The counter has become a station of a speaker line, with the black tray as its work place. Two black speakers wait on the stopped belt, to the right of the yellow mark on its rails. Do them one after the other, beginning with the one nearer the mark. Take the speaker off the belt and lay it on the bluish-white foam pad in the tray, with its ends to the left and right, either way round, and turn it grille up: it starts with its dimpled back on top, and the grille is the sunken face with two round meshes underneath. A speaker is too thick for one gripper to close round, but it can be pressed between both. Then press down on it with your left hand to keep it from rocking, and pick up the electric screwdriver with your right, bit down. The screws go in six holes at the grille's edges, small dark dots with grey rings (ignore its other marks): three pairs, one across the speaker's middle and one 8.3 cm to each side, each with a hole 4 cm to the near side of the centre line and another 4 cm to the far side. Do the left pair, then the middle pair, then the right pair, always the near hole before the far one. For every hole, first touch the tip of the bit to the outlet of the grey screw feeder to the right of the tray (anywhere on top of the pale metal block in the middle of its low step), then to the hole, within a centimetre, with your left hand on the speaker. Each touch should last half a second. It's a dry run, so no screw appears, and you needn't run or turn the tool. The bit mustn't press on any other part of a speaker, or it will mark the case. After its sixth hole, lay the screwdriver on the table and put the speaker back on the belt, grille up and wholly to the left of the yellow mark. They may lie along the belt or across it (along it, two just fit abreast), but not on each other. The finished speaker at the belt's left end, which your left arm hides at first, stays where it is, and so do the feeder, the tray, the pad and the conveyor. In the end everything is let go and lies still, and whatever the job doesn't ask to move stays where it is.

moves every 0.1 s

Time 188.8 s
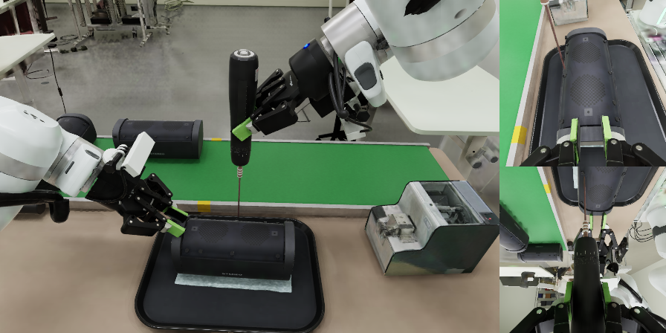C538 R495571365424565500500500400037e598510259 L469620358578563496495500400030e395510266

R496497500 L498507500
R497495500 L498507500
R497494500 L498507500
R498496500 L498507500
R499498500 L498507500
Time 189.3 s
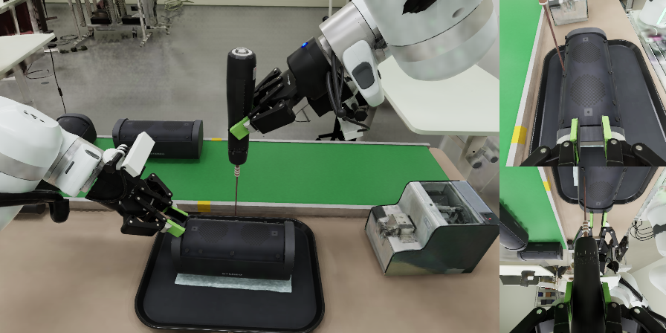C538 R494571365423564500500500400037e597510260 L469620358578563496495500400030e395510266

L498507500
L498507500
L498507500
L498507500
L498507500
L498507500
L498507500
L498507500
R501503500 L498507500
R501507499 L498507500
R501508499 L498507500
R500507500 L499507500
R500504500 L498507500
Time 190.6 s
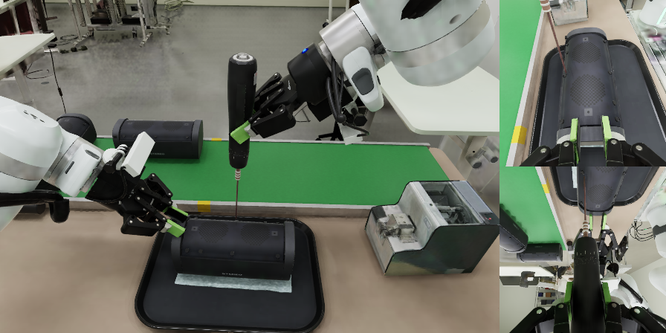C538 R494573365423564499500499400037e597510260 L469620358578563496495500400030e395510266

R501505500 L498507500
R502505500 L498507500
R503505500 L498507500
R502505500 L498507500
R502505499 L498507500
R502505499 L499507500
R502505499 L499507500
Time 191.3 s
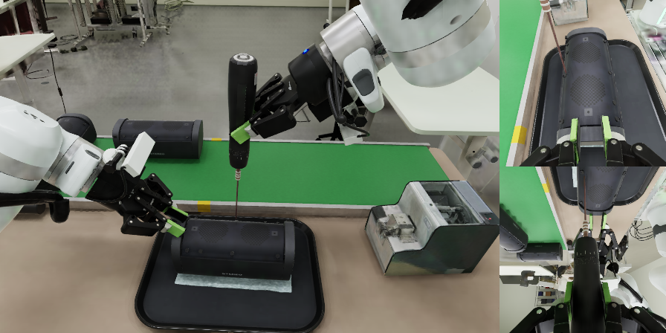C538 R494573365423563499500499400037e597510260 L469620358578563496495500400030e395510266

R502505500 L498507500
R502505500 L498507500
R501497500 L498507499
R500489500 L498507499
R512482500 L498507499
R522475500 L498507500
R534482499 L498507500
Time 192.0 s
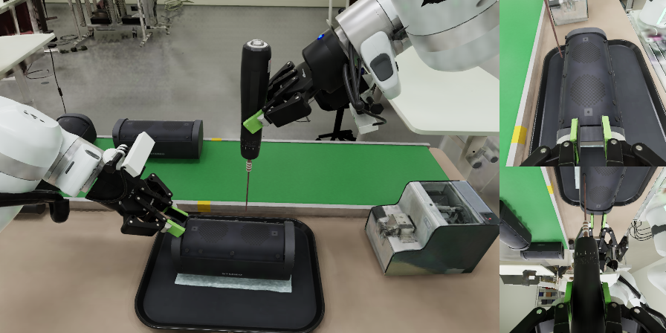C538 R499568366423564500500500400037e599510257 L469620358578563496495500400030e395510266

R535492498 L499507500
R534498498 L499507500
R535496499 L498507500
R535494498 L498507500
R535495498 L498507500
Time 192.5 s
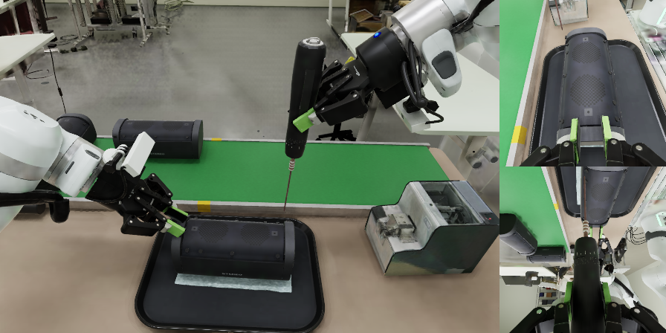C538 R519568366423564500500500400037e602511250 L469620358578563496495500400030e395510266

R535495498 L499507500
R535495499 L499507500
R534495499 L498507500
R534495499 L498507500
R535495498 L498507500
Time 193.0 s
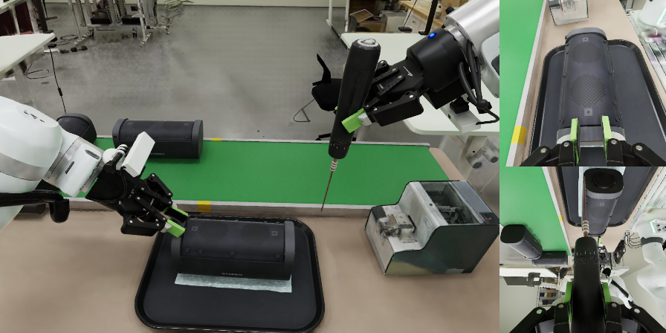C538 R536568366423564500500500400037e604512247 L469620358578563496495500400030e395510266

R535495498 L499507500
R535495498 L499507500
R534495499 L498507500
R535495499 L498507500
R535495499 L498507500
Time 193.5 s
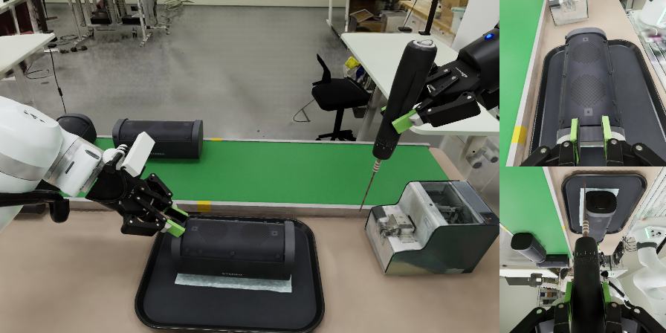C538 R556568366423564500500500400037e606513246 L469620358578563496495500400030e395510266

R535496499 L498507500
R535497499 L498507500
R534498500 L498507500
R534499500 L498507500
R524502500 L498507500
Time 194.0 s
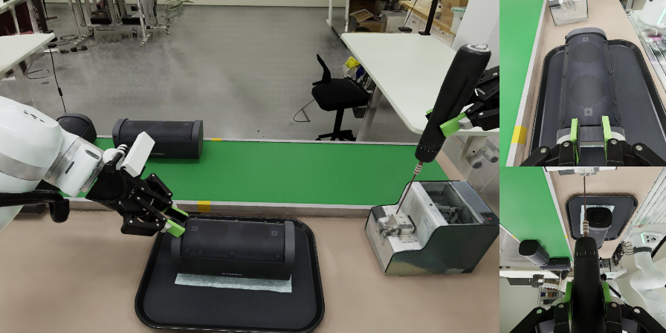C538 R573569365423564500500500400037e607512247 L469620358578563496495500400030e395510266

R515505500 L498507500
R504505500 L499507500
R501504501 L498507500
R500502500 L498507500
R500503500 L498507500
R500504500 L498507500
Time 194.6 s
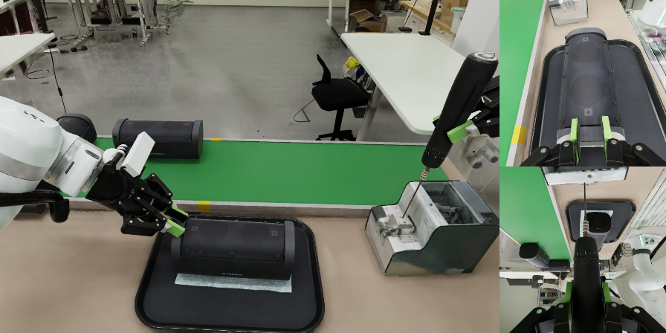C538 R576572365423564499500500400037e607512248 L469620358578563496495500400030e395510266

R501505500 L498507500
R502505500 L498507500
R502505500 L498507500
R502505500 L499507500
R502505500 L498507500
R502505500 L498507500
R502505500 L498507500
R501505500 L498507500
R501505500 L498507500
R501498500 L498507500
R500490500 L498507500
R487485496 L498507500
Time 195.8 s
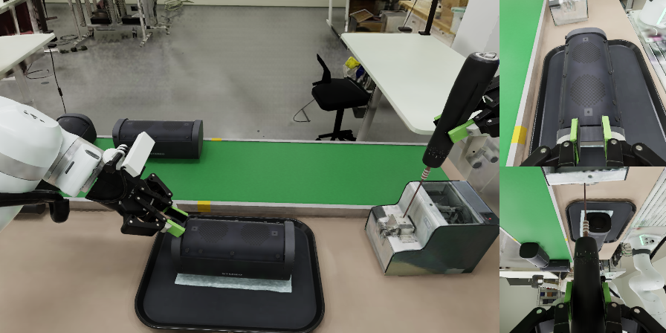C538 R577571365423564500500500400037e607512248 L469620358578563496495500400030e395510266

R473480492 L498507500
R463486488 L498507500
R465494489 L498507500
R468498490 L498507500
R467496490 L498507500
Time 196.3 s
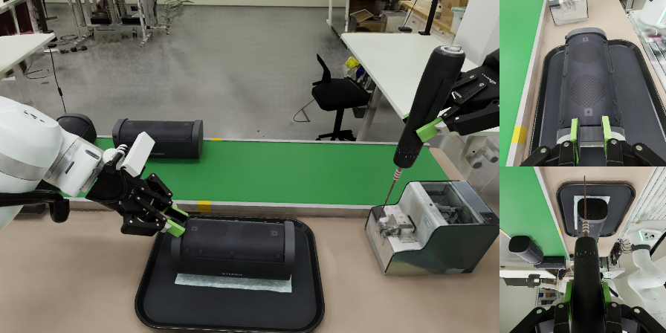C538 R560568360424564499501500400037e606514241 L469620358578563496495500400030e395510266

R465494489 L498507500
R466495489e504505488 L499507500
R467496490e505504490 L498507500
R466495490 L498507500
R466495490 L498507500
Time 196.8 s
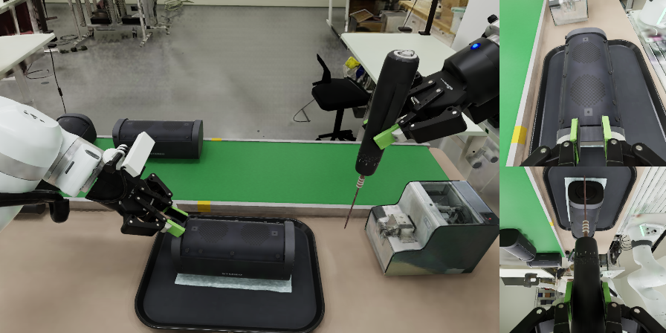C538 R542568354424565499501500400037e607516235 L469620358578563496495500400030e395510266

R466495490 L498507500
R466495490 L498507500
R467495489 L498507500
R467496489 L498507500
R470496490 L498507500
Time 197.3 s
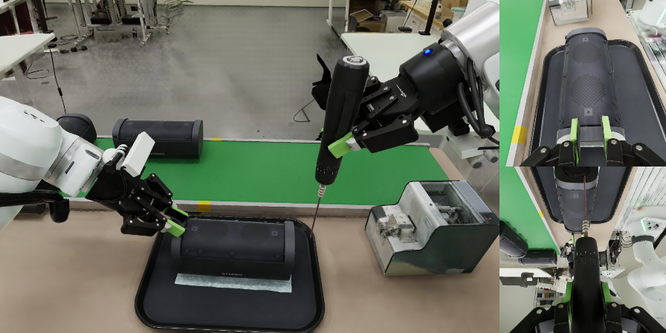C538 R526568349424565499501500400037e606517233 L469620358578563496495500400030e395510266

R479496494 L498507500
R483496496 L498507500
R484496496 L498507500
R482497495 L498507500
R485497496 L498507500
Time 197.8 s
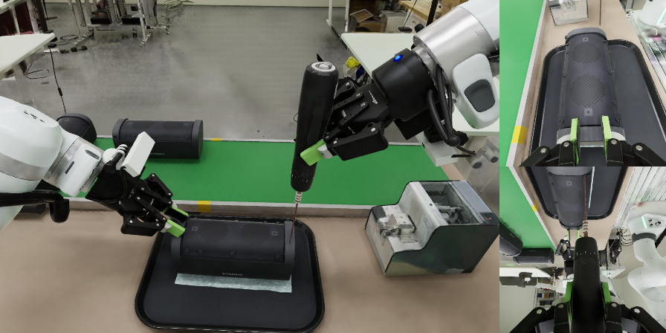C538 R517569346424565499501500400037e606517233 L469620358578563496495500400030e395510266

R490496498 L498507500
R492498499 L498507500
R493500499 L498507500
R494502499 L498507500
R494502499 L498507500
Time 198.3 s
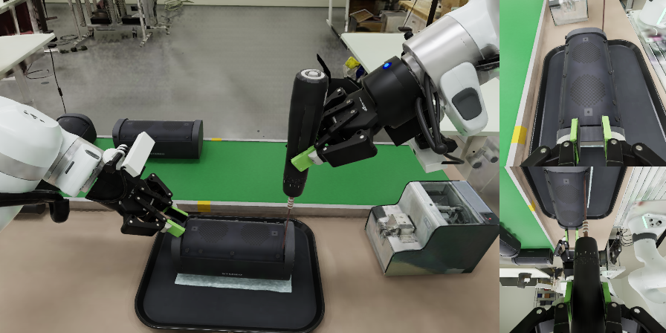C538 R515570345424565499500500400037e606517233 L469620358578563496495500400030e395510266

R494501499 L498507500
R495499499 L498507500
R496496500 L498507500
R497495500 L498507500
R498495500 L498507500
R498495500 L498507500
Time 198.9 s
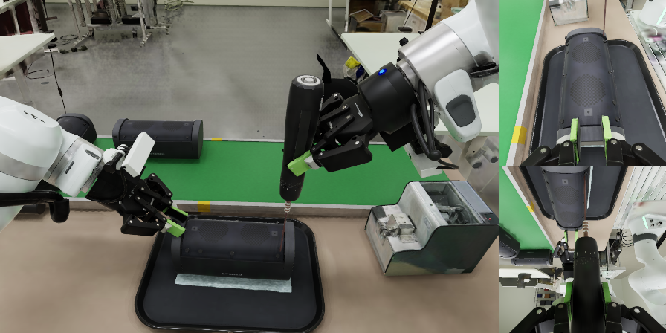C538 R514572345424565499500500400037e606517233 L469620358578563496495500400030e395510266

R498495500 L498507500
R498496500 L498507500
R499498500 L498507500
L498507500
L498507500
L498507500
L498507500
L498507500
L498507500
R500502500 L498507500
R499504500 L498507500
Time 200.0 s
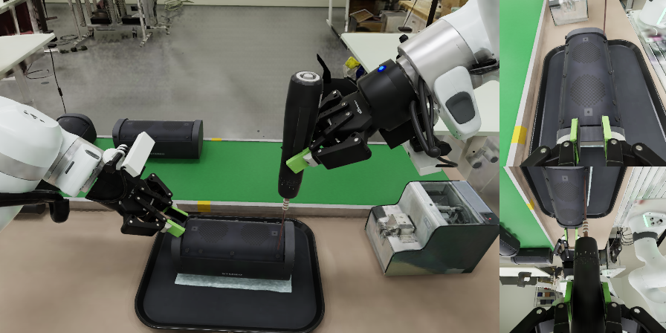C538 R513571345423564499500499400037e606517233 L469620358578563496495500400030e395510266

R499506500 L498507500
R500507501 L498507500
R501506501 L498507500
R501505500 L498507500
R501504500 L498507500
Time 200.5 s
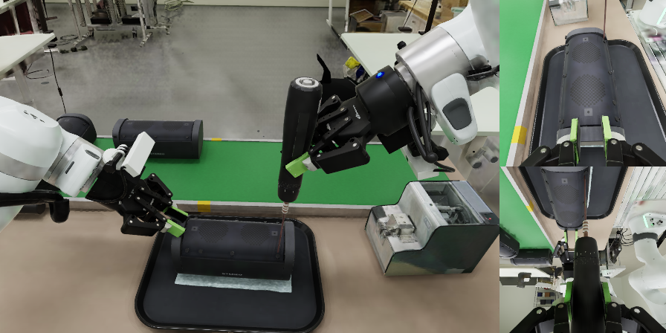C538 R513573345423564499500499400037e606517234 L469620358578563495495500400030e395510266

R502503500 L498507500
R502503500 L498507500
R502504500 L498507500
R502504500 L498507500
R502503500 L498507500
R502503500 L498507500
R502503500 L498507500
R501496500 L498507500
R500488500 L498507500
R510481504 L498507500
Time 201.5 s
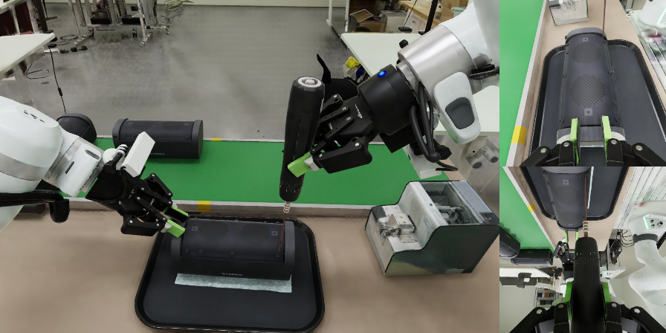C538 R514572346424564500500500400037e606517233 L469620358578563495495500400030e395510266

R520475508 L498507500
R532483509 L498507500
R533491509 L498507500
R531495508 L498507500
R531494509 L498507500
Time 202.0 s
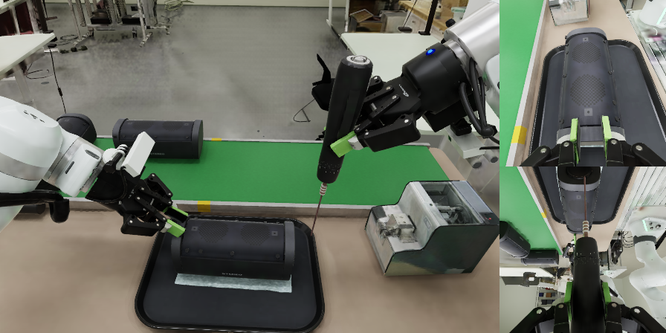C538 R530568351424564500500500400037e607517233 L469620358578563495495500400030e395510266

R532494509 L498507500
R531494510 L498507500
R531494510 L498507500
R532494510 L498507500
R532494510 L498507500
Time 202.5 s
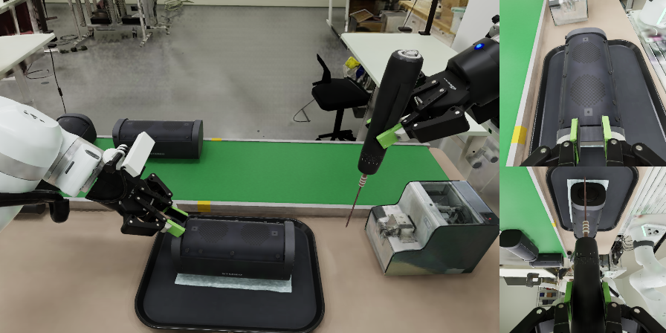C538 R547568356423564500500500400037e607516236 L469620358578563496495500400030e395510266

R532494510 L498507500
R531494510 L498507500
R532494510 L498507500
R531495510 L498507500
R531496510 L498507500
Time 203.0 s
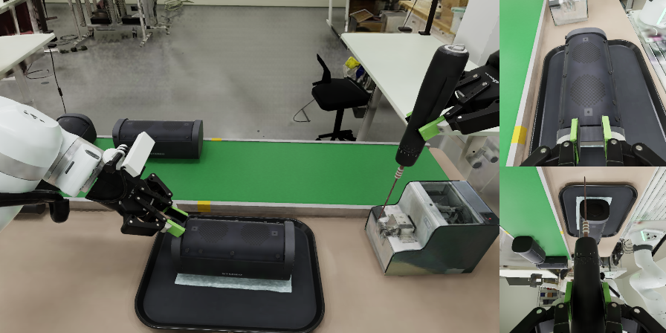C538 R563568361423564500500500400037e608514241 L469620358578563496495500400030e395510266

R532497510 L498507500
R532498510 L498507500
R523501507 L498507500
R513504504 L498507500
R503504501 L498507500
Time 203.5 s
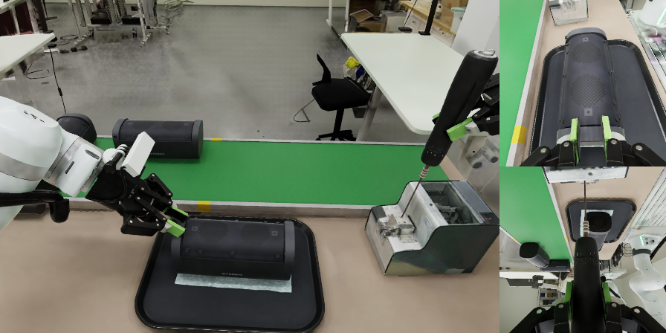C538 R576571366423564500500500400037e608512248 L469620358578563496495500400030e395510266

R501502500 L498507500
R500501500 L498507500
R500503499 L498507500
R500504499 L498507500
R500505499 L498507500
R501505500 L498507500
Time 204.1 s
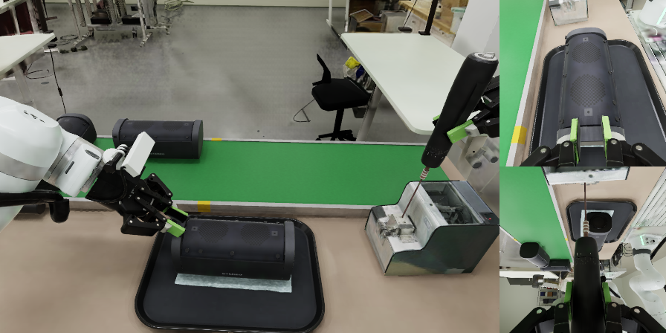C538 R576572366423564500500500400037e608512248 L469620358578563496495500400030e395510266

R502505500 L498507500
R502505500 L498507500
R501505500 L498507500
R501505500 L498507500
R501505500 L498507500
R501505500 L498507500
R501505500 L498507500
R500497500 L498507500
R500490500 L498507500
R486484500 L498507500
R472480499 L498507500
R461485498 L498507500
R463493499 L498507500
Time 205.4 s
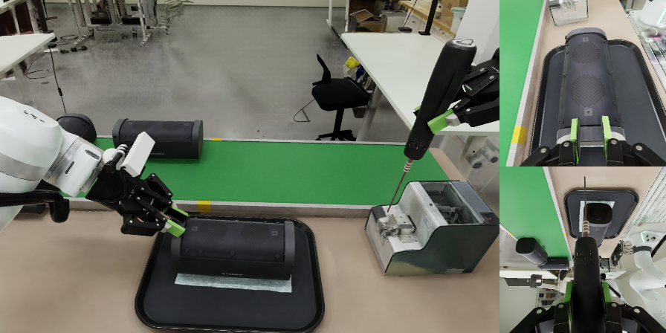C538 R566567365424565499501500400037e608513246 L469620358578563496495500400030e395510266

R467496499 L498507500
R465495499 L498507500
R464493499 L498507500
R465494499 L498507500
R465494499 L498507500
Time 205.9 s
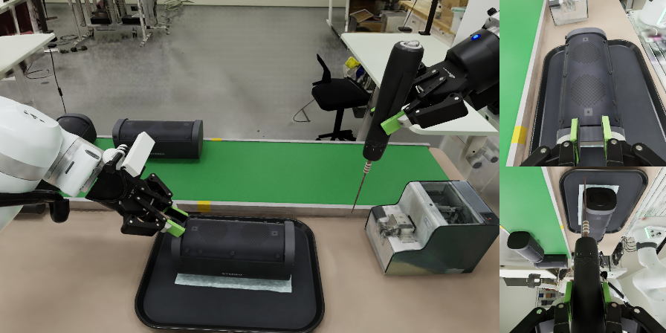C538 R550568365424565499501500400037e607513245 L469620358578563496495500400030e395510266

R464493499 L498507500
R464494499 L498507500
R465495499 L498507500
R466495500 L498507500
R464495500 L498507500
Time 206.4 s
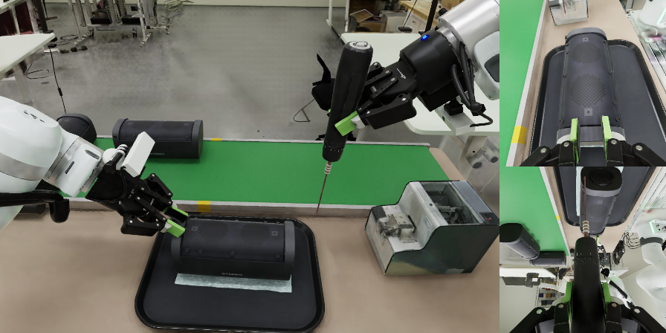C538 R531568364424565500501500400037e605512247 L469620358578563496495500400030e395510266

R466495500 L498507500
R478495501 L498507500
R483495501 L498507500
R483495500 L498507500
R480496500 L498507500
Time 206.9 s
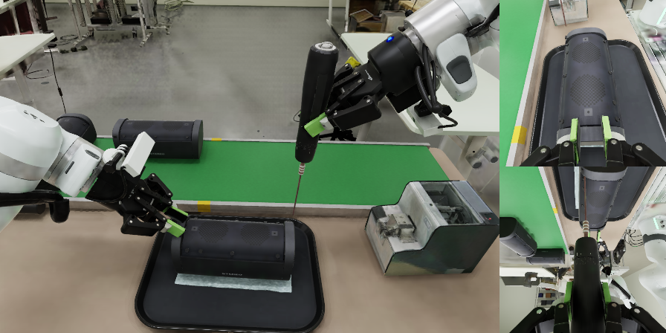C538 R520569364424565500501500400037e604512249 L469620358578563496495500400030e395510266

R483496500 L498507500
R490494501 L498507500
R492496500e503499505 L498507500
R493499500 L498507500
R493501500 L498507500
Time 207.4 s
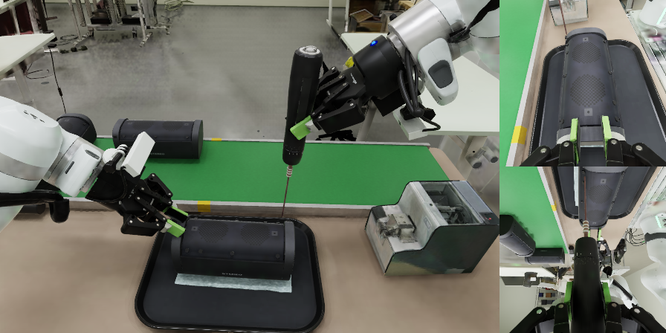C538 R516570364424565500500500400037e604511251 L469620358578563496495500400030e395510266

R495501500 L498507500
R494499500 L498507500
R494498500 L498507500
R495497500 L498507500
R497495500 L498507500
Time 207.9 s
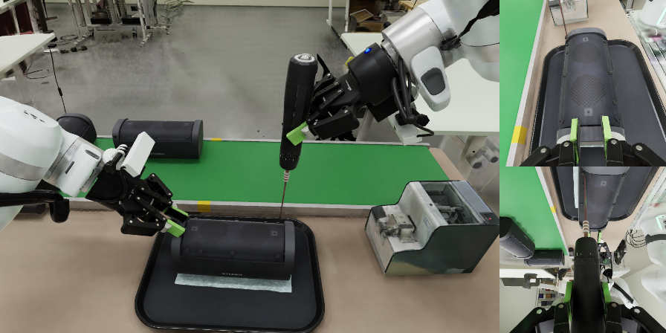C538 R515572364424565500500500400037e604511251 L469620358578563496495500400030e395510266

R497494500 L498507500
R497494500 L498507500
R497494500 L498507500
R498496500 L498507500
R499498500 L498507500
L498507500
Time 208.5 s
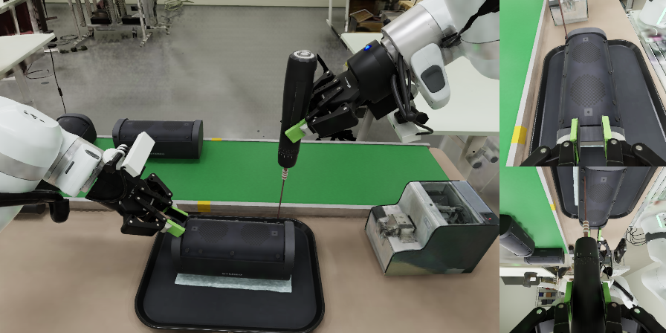C538 R514571364423564500500500400037e604511252 L469620358578563496495500400030e395510266

L498507500
L498507500
L498507500
L498507500
L498507500
R501502500 L498507500
R501505500 L498507500
R501507500 L498507500
R501507501 L498507500
R501505501 L498507500
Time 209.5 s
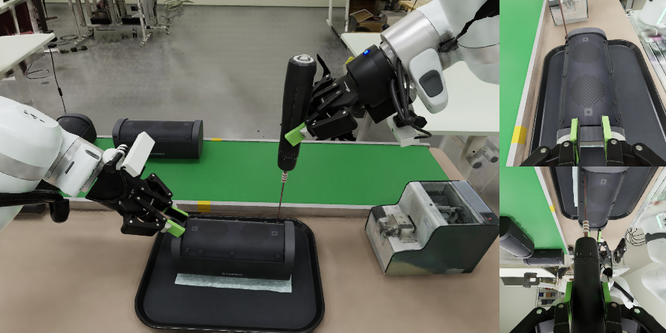C538 R515573364423564499500499400037e604511252 L469620358578563496495500400030e395510266

R501505500 L498507500
R502505500 L498507500
R503505500 L498507500
R503505500 L498507500
R502505499 L498507500
R502505499 L498507500
R502504499 L498507500
R502504500 L498507500
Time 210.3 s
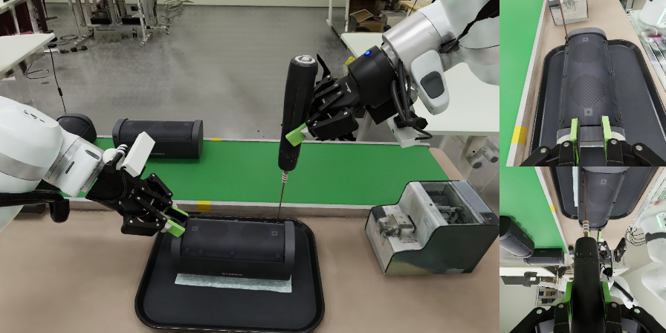C538 R515573364423563499500499400037e604511252 L469620358578563496495500400030e395510266

R502504500 L498507500
R501496500 L498507499
R500488500 L498507499
R500479500 L498507499
R498471500 L498507500
R499479499518484500490 L498507500
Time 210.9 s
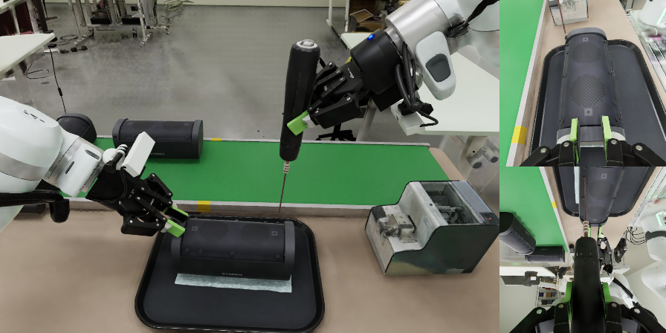C538 R515567364424565500505506400037e604511251 L469620358578563496495500400030e395510266

R500491499536469500490 L498507500
R499497500541465502490 L498507500
R499495501539466502490 L498507500
R498493500524479501490 L498507500
R498493500524479501490 L498507500
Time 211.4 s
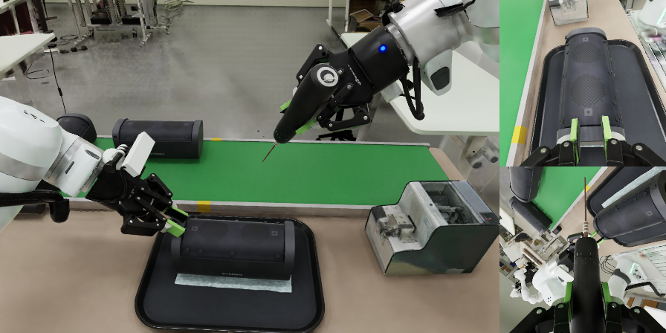C538 R515567364424565499548555432037e607511252 L469620358578563496495500400030e395510266

R499494501536470501490 L498507500
R499494501541465502490 L498507500
R500495501541465502490 L498507500
R510502494528475502490 L498507500
R521509488514486501490 L498507500
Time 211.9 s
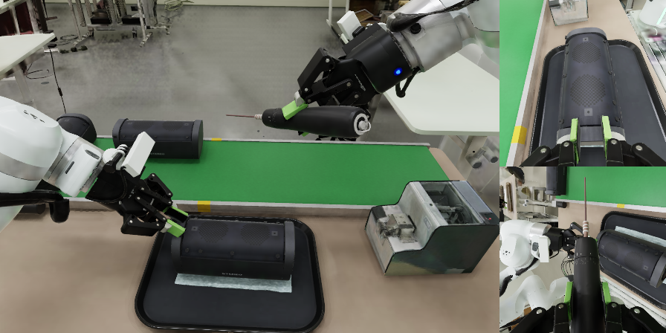C538 R516567364424565499565576511037e610511253 L469620358578563496495500400030e395510266

R526511485508491500490 L498507500
R524508485508491501490 L498507500
R524510487509490501490 L498507500
R524511487507491501490 L498507500
R524509487507491500490 L498507500
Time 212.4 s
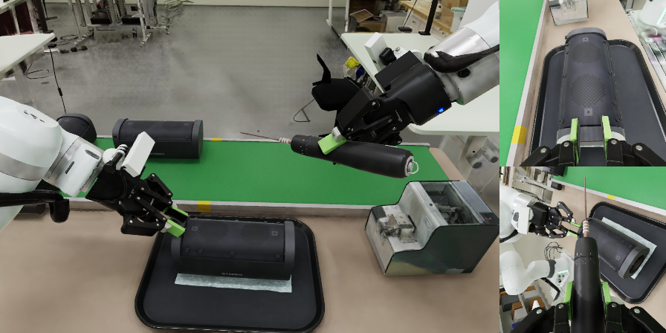C538 R530577356425566496561571536037e616514246 L469620358578563496495500400030e395510266

R524509486509490500490 L498507500
R524510487508491501490 L498507500
R525510487507492501490 L498507500
R525510487508490500490 L498507500
R523509488508491500490 L498507500
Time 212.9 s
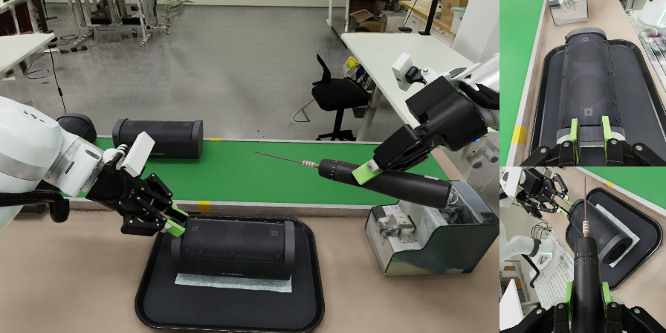C538 R543585349427568493553563556037e620516240 L469620358578563496495500400030e395510266

R524510487508491501490 L498507500
R525510486509490501490 L498507500
R524510487507492501490 L498507500
R524509488507492501490 L498507500
R525511487509490500490 L498507500
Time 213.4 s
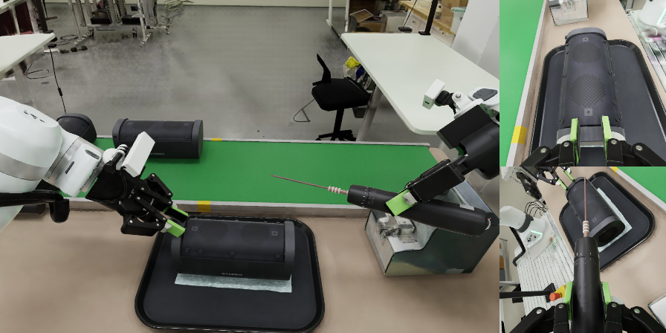C538 R556594343428569491542553574037e624520234 L469620358578563496495500400030e395510266

R524510487508491500490 L498507500
R524510487508492501490 L498507500
R525511487508490500490 L498507500
R525511488507491500490 L498507500
R525510488508491500490 L498507500
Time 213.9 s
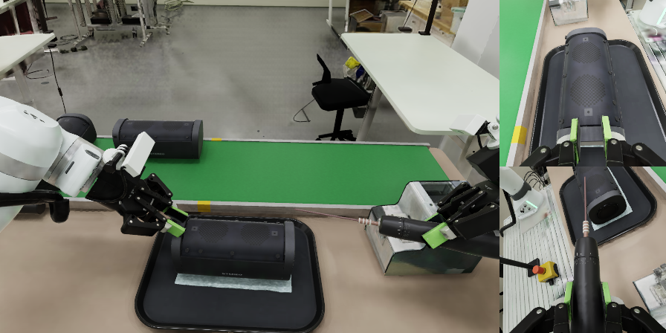C538 R568602336431571489528541587037e626523228 L469620358578563496495500400030e395510266

R526510488509491501490 L498507500
R525511487508492501490 L498507500
R523513488508491501490 L498507500
R522516489508490500490 L498507500
R521516490507492500490 L498507500
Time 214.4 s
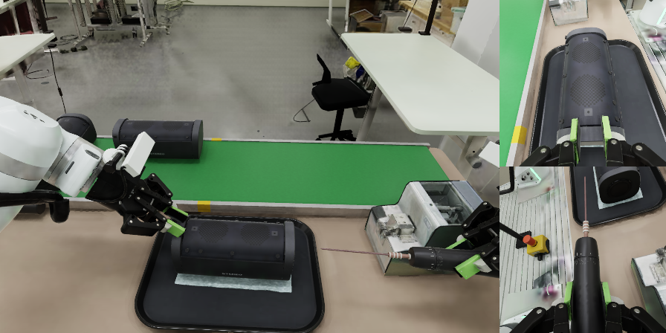C538 R581612330433573488512526596037e628527223 L469620358578563496495500400030e395510266

R519519492508492500490 L498507500
R516523493509491500490 L498507500
R514524494508492501490 L498507500
R510526497507492500490 L498507500
R508529500508492500490 L498507500
